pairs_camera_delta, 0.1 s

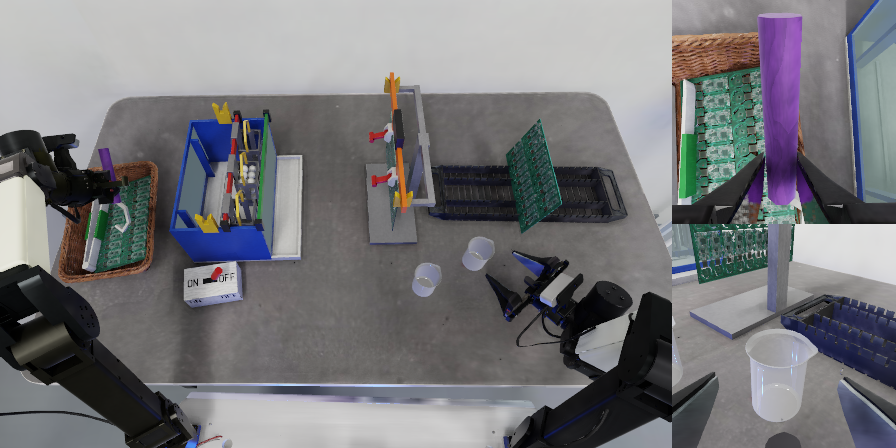R 338 85 848, -62 -58 53, 77 -57 28, 74. L -449 -66 841, 11 -5 99, 99 -10 -11, 18. Camera 870, -2 -48 -88

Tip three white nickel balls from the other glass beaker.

R: position x=+0 y=+0 z=+0 grip=+1 | L: position x=-10 y=+14 z=+7 rotation rx=-3.3 ry=+1.7 rz=+0.6 grip=-18
